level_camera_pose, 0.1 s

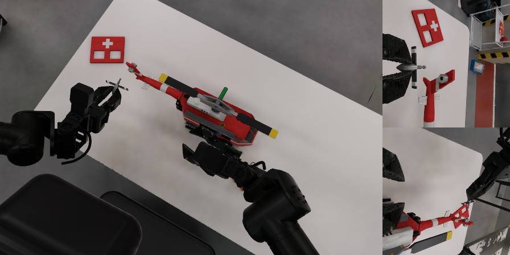R -4 981 232, -57 64 51, 47 -25 84, 35. L -228 1034 393, 30 59 75, 92 2 -39, 12. Camera 1179, 0 97 26, 100 0 0
R499745308443564551547475584035 L443758348530559575592502461012

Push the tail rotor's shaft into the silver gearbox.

L447755348536559572589501454000
